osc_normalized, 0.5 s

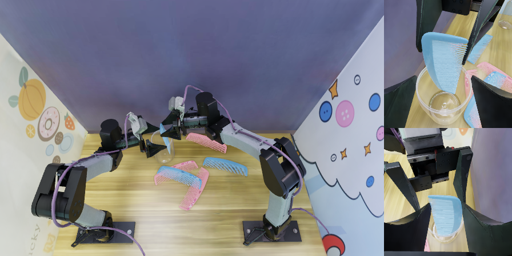R 329 97 220, 0 99 -17, 100 1 3, 48. L 324 113 163, 34 -94 -9, -94 -34 1, 85. Camera -143 2 951, 55 -1 -84, -1 -100 1

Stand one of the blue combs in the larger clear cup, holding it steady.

[0.000, 0.000, -0.011, -0.011, -0.003, -0.004, 0.21, 0.000, 0.000, 0.000, 0.000, 0.000, 0.000, -0.68]
